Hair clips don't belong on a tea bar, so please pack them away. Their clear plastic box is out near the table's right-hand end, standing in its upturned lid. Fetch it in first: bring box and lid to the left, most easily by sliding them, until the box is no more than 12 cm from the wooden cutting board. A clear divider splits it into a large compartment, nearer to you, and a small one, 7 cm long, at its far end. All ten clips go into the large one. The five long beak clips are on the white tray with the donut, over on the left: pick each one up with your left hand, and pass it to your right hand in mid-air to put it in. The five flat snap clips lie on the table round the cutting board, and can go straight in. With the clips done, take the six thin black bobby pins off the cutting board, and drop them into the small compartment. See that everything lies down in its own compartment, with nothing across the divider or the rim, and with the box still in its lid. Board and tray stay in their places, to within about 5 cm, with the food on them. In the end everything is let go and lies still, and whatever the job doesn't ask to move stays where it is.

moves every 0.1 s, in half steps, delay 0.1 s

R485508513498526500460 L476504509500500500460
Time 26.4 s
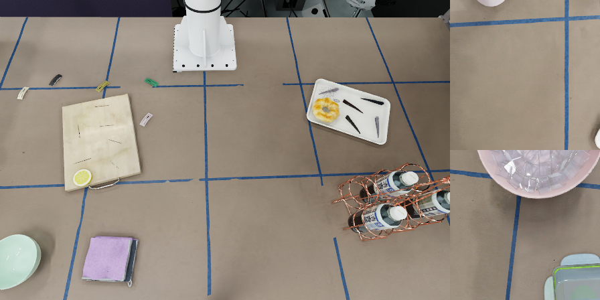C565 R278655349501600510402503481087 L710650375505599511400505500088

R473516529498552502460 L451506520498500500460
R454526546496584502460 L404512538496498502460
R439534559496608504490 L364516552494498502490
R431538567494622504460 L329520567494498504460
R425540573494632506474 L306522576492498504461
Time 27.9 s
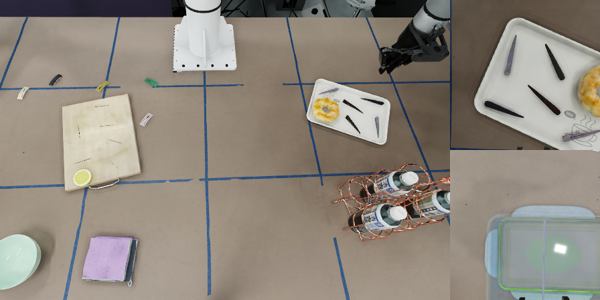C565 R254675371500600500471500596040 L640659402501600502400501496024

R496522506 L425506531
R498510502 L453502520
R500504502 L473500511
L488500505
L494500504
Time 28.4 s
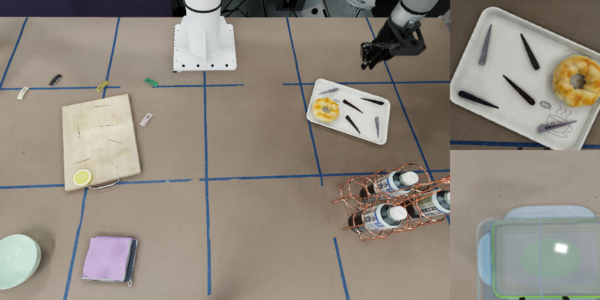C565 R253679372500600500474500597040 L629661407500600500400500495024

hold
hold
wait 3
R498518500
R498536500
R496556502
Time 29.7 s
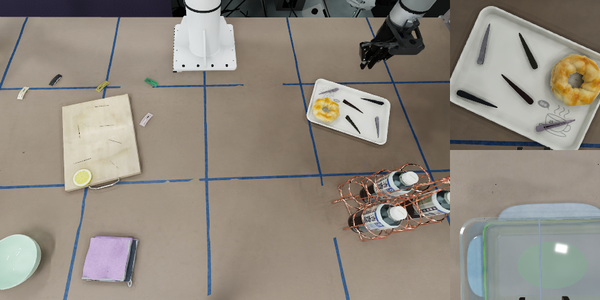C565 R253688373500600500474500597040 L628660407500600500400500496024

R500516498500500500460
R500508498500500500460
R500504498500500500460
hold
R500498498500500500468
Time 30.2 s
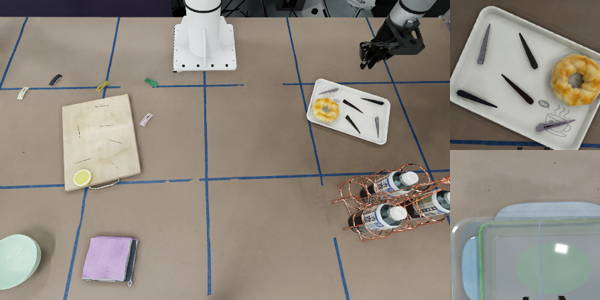C565 R253691373500600500474500597025 L628660407500600500400500495024

R500496498500500500482
R500496498
R500496500
R500496500
R500496500
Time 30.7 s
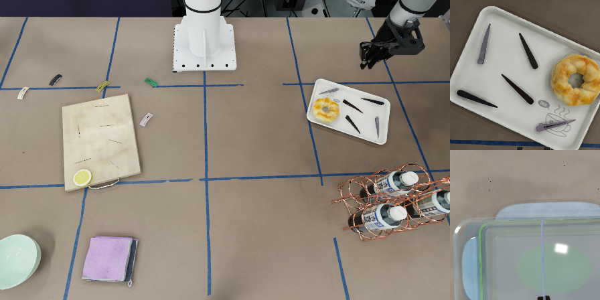C565 R253691372500600501474500597003 L628660407500600500400500495024

hold
hold
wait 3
R522500491
R547500482
R584502468 L500506492500472500500
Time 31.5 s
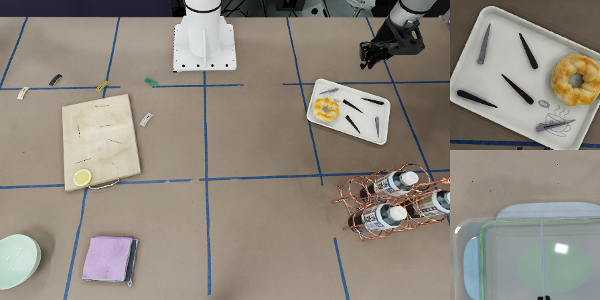C565 R253691372500600500474500597003 L628661407500600500400500495024

R614502455 L501512484500446500500
R636502448 L501520474500412500500
R651502445 L503524466500388500500
R659500445 L504528460500372500500
R663500445 L504530458500364500500
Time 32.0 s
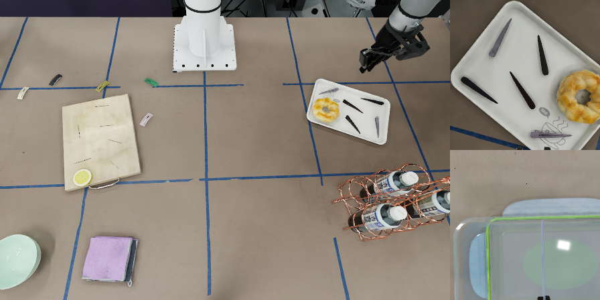C565 R270691366500600500475500597003 L628663405500600500406500465024

R666500447500498500498 L504532456500360500500
R666500451 L504532456500358500500
R668502453 L504532456500358500500
R668502457 L504534456500356500500
R670502461 L504534458500356500500
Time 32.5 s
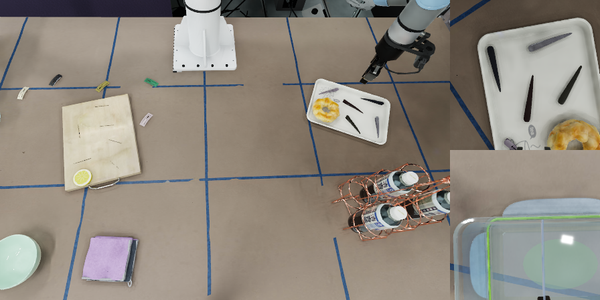C565 R294691358500600500474500597003 L629667398500600500454500411024

R670502463500498500498 L504534458500356500500
R672502468 L504532456500356500500
R672500470 L502532456500358500500
R663500473 L502532456500358500500
R655500477 L504532456500358500500
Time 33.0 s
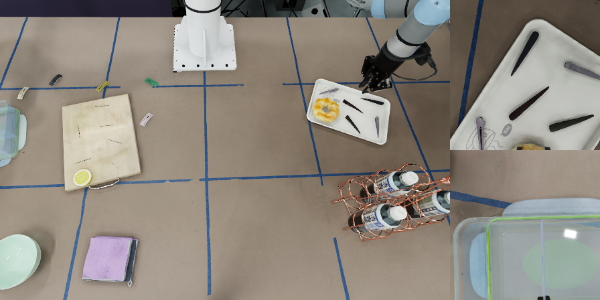C565 R319691353500600500473500596003 L629673392500600500527500404024

R631502482 L504532456500356500500
R609502487500498500498 L504532456500356500500
R574502491 L504532456500356500500
R548502496 L502532456500356500500
R526502497 L502534460500356500500
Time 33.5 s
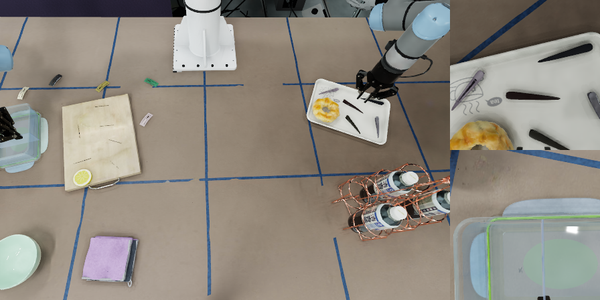C565 R337691350500600500473500596003 L630678385500600500586500449024

R514502499 L502534462500356500500
R508502498500500500514 L503536466500356500500
R506502500500500500514 L503538468500358500500
R504480500500500500514 L503562468500390500500
R502458500500500500514 L503586468498422500500
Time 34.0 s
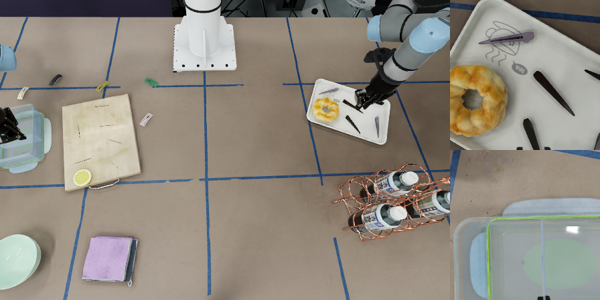C565 R340691350500600500473500596005 L630683380500600501598500521024

R504420500500500500509 L501592476500454500500
R502388502 L501590484500476500500
R520386507 L500566492500488500500
R537394514 L500542496
R547422516 L500524500
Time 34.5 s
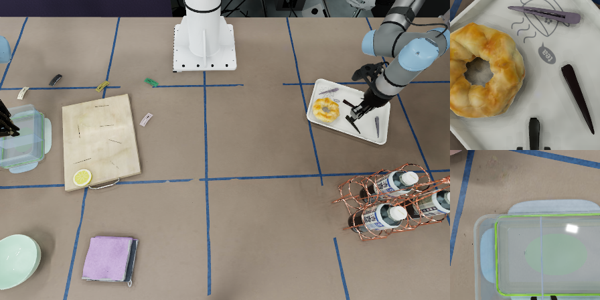C565 R342679350500600500472500596016 L630695377500600500589500546024

R549448516 L500512500
R537470514 L500506500
R524486509
R514494507
R506498502
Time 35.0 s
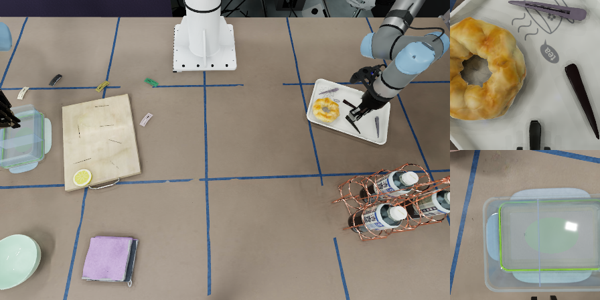C565 R348671352500600500473500596016 L630697377500600500589500546024

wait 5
L500502500
L502504500
L502506500
L502506500
L500508502
L500508502
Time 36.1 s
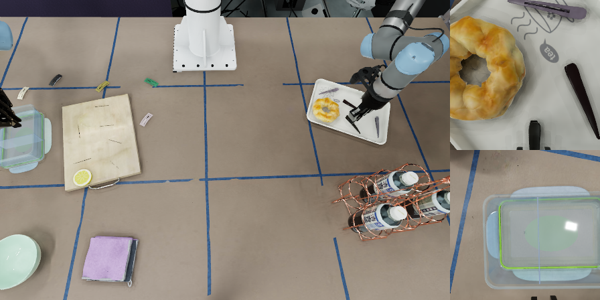C565 R348671352500600500473500596016 L630698377500600500589500546024

L500508502
L502508500
L502508500
L502508500
L500508500
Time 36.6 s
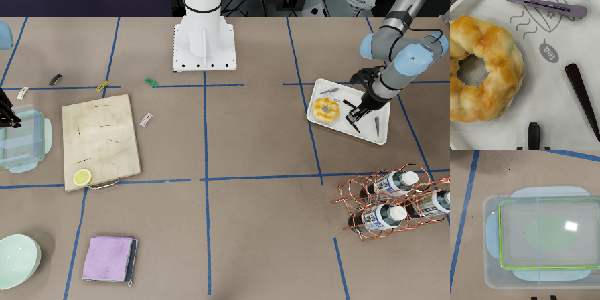C565 R348671352500600500473500596016 L631699377500600500589500546024

L500508500
L500508500
L500506500
L500506500
L500506500
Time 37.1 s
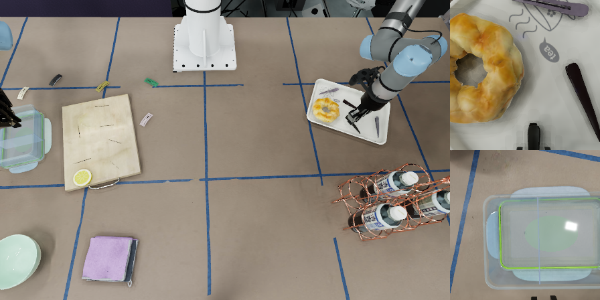C565 R348671352500600500473500596016 L631700377500600500589500546024

L500504500
L500504500
L500504500
hold
L500504500
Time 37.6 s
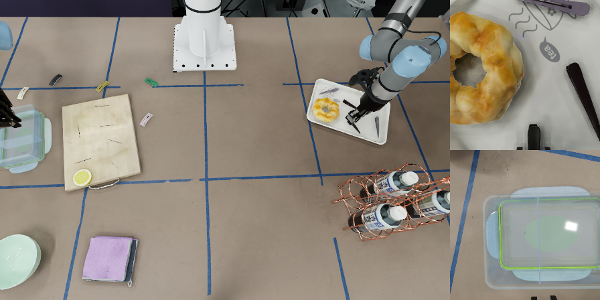C565 R348671352500600500473500596016 L631701377500600500589500546024

hold
hold
L500502500
L500502500
L500502500
L500502500
L500504500
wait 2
L500504500
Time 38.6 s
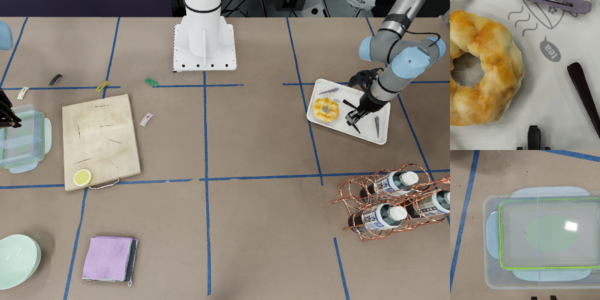C565 R348671352500600500473500596016 L631702377500600500589500546024

hold
hold
L500502500
L500502500
L500502500
L500504500
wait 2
L500500500
hold
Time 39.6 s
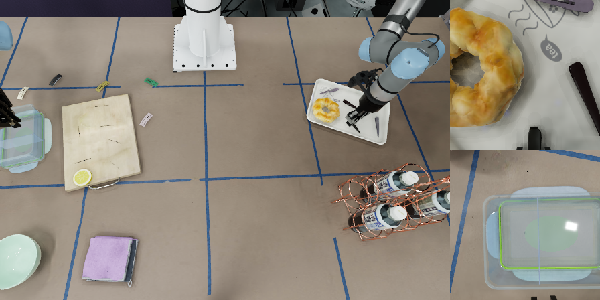C565 R348671352500600500473500596016 L630702377500600500589500546024

L500498500
L502496500
L502494502
L502492502
L502490502
L502492500
L502494500
L502496500
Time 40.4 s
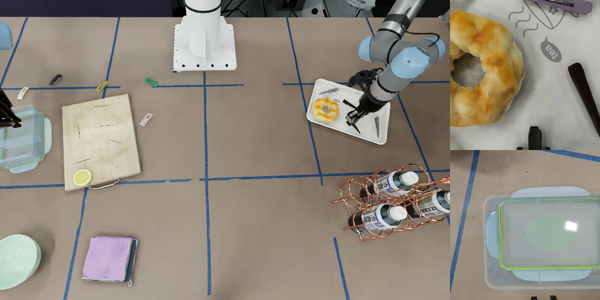C565 R348671352500600500473500596016 L630702377500600500589500546024

L502496500
L502496500
L502496500
L504498500
hold
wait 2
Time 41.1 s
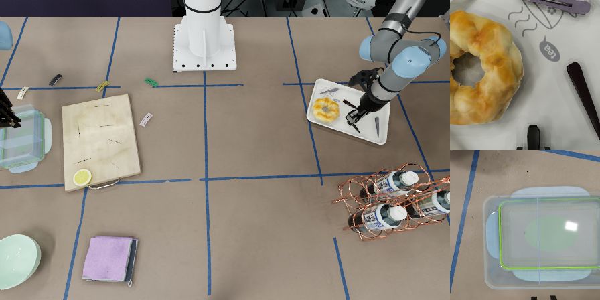C565 R348671352500600500473500596016 L631701377500600500589500546024

hold
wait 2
L500502502500502500476
L500502502500502500476
L500502502500502500476
hold
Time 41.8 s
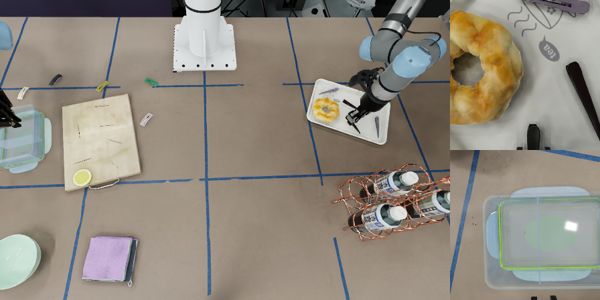C565 R348671352500600500473500596016 L631701377500600500589500546020

R528498503500500498518 L500474502500500500485
R556496506500502496518 L500446502500500500489
R610492513502504492518 L470402499498512500489
R651490519503508488518 L442368493496522500489
R689488524503510486512 L386376491494550498490
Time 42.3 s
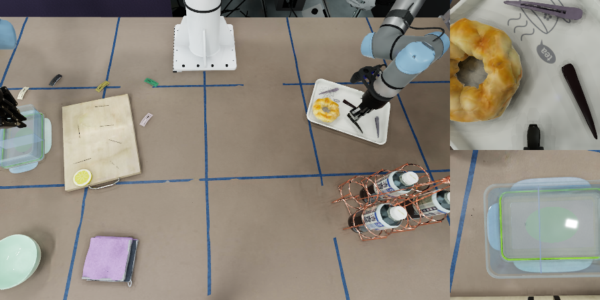C565 R354671353502600501474500596028 L630696377500600500590500544011

R713488527503512484500 L338394489492574498490
R727486530505512482500 L300420487490592498490
R733486530505512482500 L272440486488604499490
R737484530505512482500 L260450485488608499490
R739484531503512482500 L254456485486610501490
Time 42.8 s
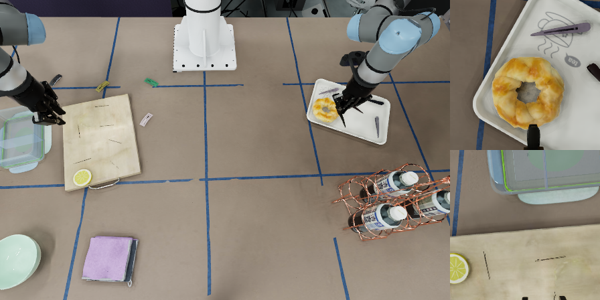C565 R385669356510599502479500598034 L607682375500600496600500508011

R739484531503512482500 L250458485488612503490
R741484531503512480500 L248460485488612505490
R741484533503512480500 L248460487488612505490
R739486533503512480500 L248462487488612507490
R739486533503512480500 L248460487490612510490
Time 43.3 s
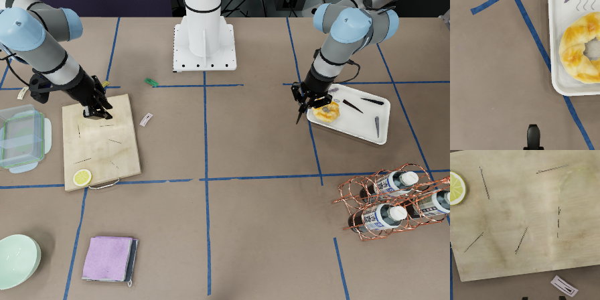C565 R421667361520598503486500599034 L570676372494599491588500452011

R739486531503512480500 L248462487490612510490
R733486530503512482500 L250462487492612510490
R725486528503512482500 L250462489493612512490
R699490525501510484500 L254464489495610512490
R677494522501508486500 L258466489495608512490
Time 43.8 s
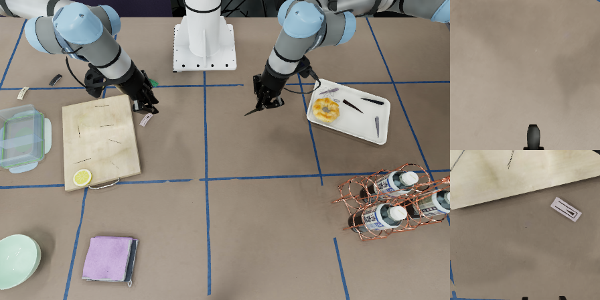C565 R456665365529596502492500600034 L532671370484598492546500411011

R649502519500506490500 L280472490498582510490
R628508514500504494500 L302478491498558506490
R604512511 L340484495500534504490
R588514508 L374490496500518502490
R562512505 L414492498500508502490
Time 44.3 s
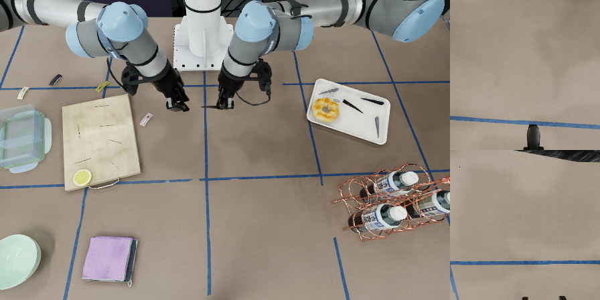C565 R478665367534594502495500600034 L501667368478598499508500400011

R540508504 L448496500
R524506503 L470496501
R512502501 L484498501
R506502500500500500466 L490498500
R504500500500500500466 L494498500
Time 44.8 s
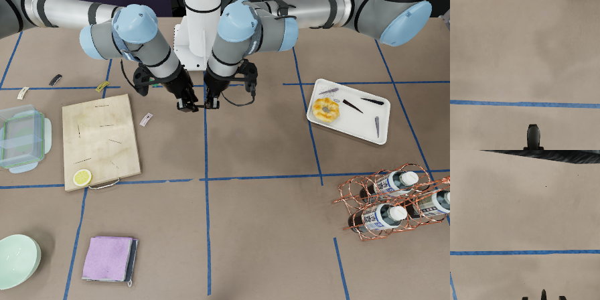C565 R484666368534594502495500600034 L493667368477597499505500400011

R502500500500500500466 L496496500
hold
R500500500500500500473
R500500500500500500488
R500500500500500500493
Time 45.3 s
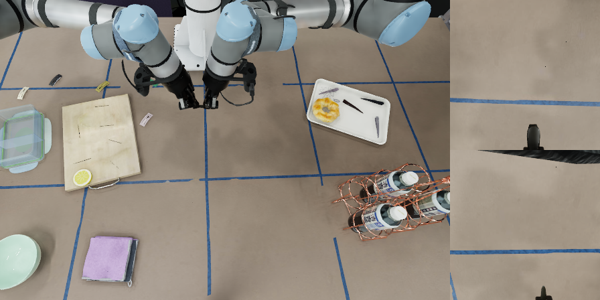C565 R484666368534594502495500600007 L492667368477597499505500400011

R500500500500500500493
R500500500500500500493 L500500502500500500514
L500500502500500500513
R474500499 L526498501500500500513
R448498498 L552494502500500500513
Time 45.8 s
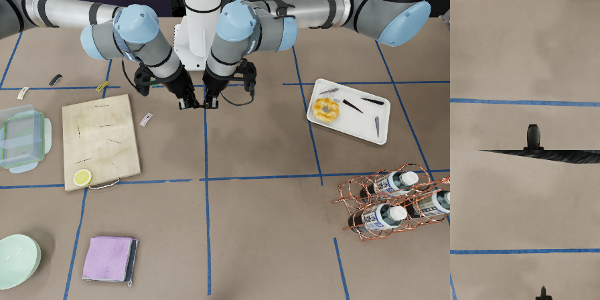C565 R484666368534594502495500600007 L492667368477597499505500400011

R398498495 L606498509500506498512
R356496492500498500493 L652500511500510496500
R318498492500494500493 L689510520500518494500
R294500491500492500493 L715518528500526492500
R278500492500490500493 L729526532498530490500
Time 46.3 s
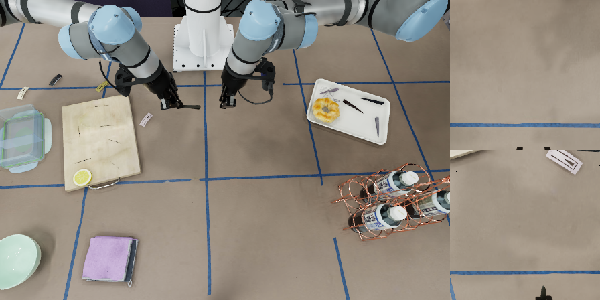C565 R469667367534594502494500600007 L508666370478598500501501400024

R270502494500490500493 L735528536498534490500
R266502494500490500493 L739530537499536488500
R264502496500490500493 L741530539499536488500
R264502496500490498493 L741532539497536488500
R264502496500490498493 L740532541497538488500
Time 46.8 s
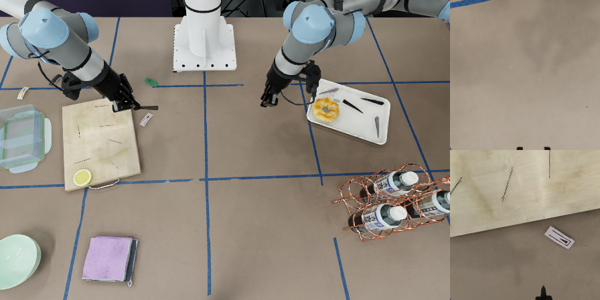C565 R434668366533594504489500599007 L543671376484599503483501401024

R264502496500490498493 L740532541496538490500
R264502496500490500493 L740532541496538490500
R262504495500490500493 L742530541496538490500
R262504495500490500493 L742530541496538490500
R262504495500490500493 L742530541494538490500
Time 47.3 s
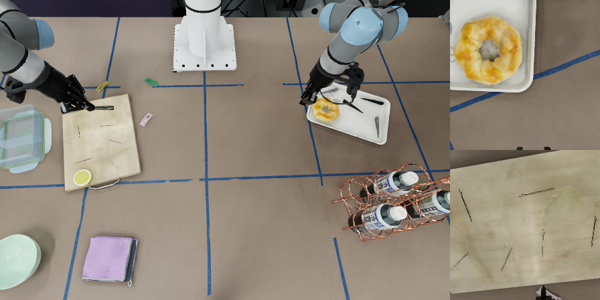C565 R399668365534594506484500599007 L579676382490599504464500407024

R262504495500488500493 L742532541494536490500
R262504497500488500493 L742532541494536490500
R262504497500490500493 L744534541495536488500
R262506497500490498493 L731542538494536490500
R264506498500490498493 L719548538492536490500
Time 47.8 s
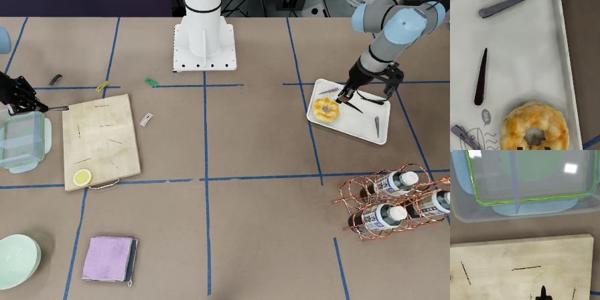C565 R363669364533594508478500598007 L614680388496600503447500415024

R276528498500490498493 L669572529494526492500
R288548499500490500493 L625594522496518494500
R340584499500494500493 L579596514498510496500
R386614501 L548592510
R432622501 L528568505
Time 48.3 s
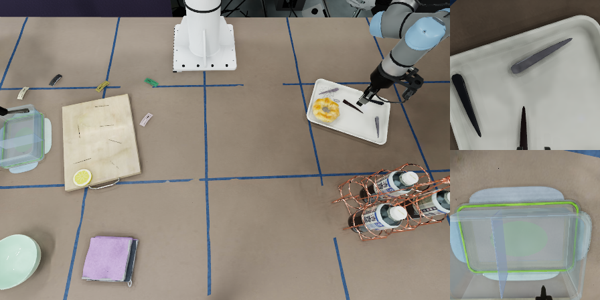C565 R332675363532594510473499596007 L637691392500600500436500423024

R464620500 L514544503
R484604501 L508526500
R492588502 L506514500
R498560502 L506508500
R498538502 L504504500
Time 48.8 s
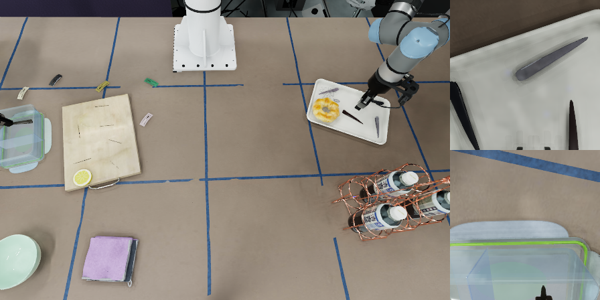C565 R325692363532594510473500596007 L639698392500600501435500424024

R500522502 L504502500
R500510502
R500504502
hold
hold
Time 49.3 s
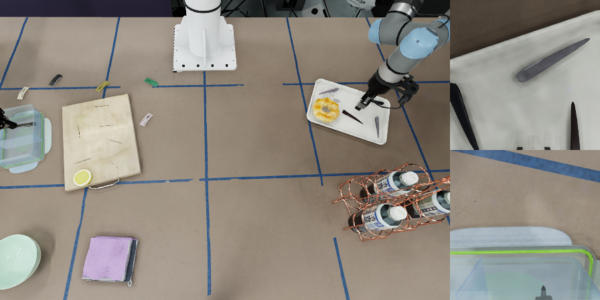C565 R325695363533594510473500596007 L640698392500600500435500424024

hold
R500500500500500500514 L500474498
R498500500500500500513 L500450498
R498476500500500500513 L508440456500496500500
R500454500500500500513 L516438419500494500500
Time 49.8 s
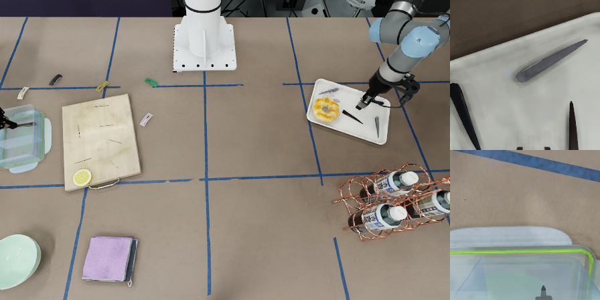C565 R325695363533594510473500596007 L640696392500600500435501424024

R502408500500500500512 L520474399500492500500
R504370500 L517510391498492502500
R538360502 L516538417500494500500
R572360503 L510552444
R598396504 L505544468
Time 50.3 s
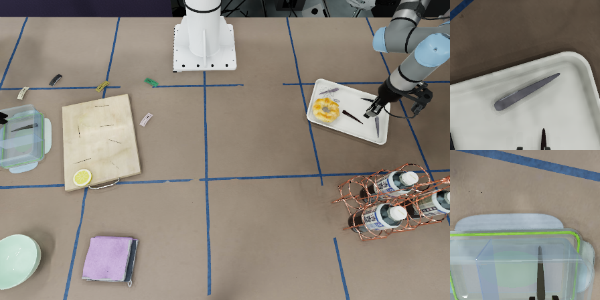C565 R326682363532594510472499596020 L642694379500600500438500421024

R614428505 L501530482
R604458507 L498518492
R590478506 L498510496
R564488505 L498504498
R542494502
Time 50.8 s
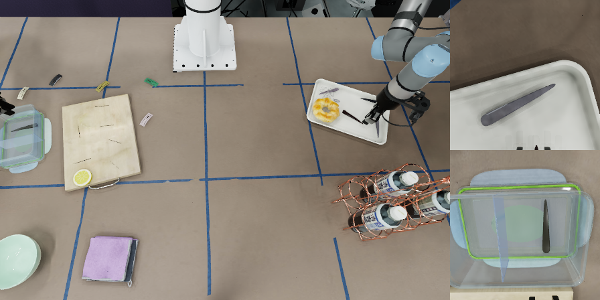C565 R341672364532594510473499596020 L643698376501600500439501421024

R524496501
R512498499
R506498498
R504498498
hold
